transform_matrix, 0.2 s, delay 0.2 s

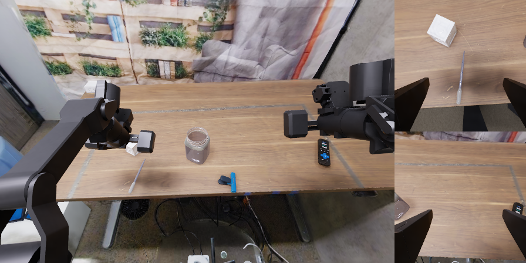R 351 -242 289, 76 1 -65, 2 -100 1, 86. L 388 267 174, 40 2 -92, -10 -99 -7, 86. Camera 5 58 626, 70 -2 -72, -5 -100 -2
right matrix: 0.646 0.023 0.763 0.351 0.021 -1.000 0.012 -0.242 0.763 0.008 -0.646 0.289; gripper: 0.086
left matrix: 0.912 -0.103 0.397 0.388 -0.121 -0.992 0.020 0.267 0.392 -0.067 -0.918 0.174; gripper: 0.086

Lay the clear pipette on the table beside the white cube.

right matrix: 0.646 0.022 0.763 0.351 0.020 -1.000 0.012 -0.242 0.763 0.008 -0.646 0.289
left matrix: 0.980 -0.196 0.024 0.385 -0.196 -0.981 0.003 0.285 0.023 -0.008 -1.000 0.075
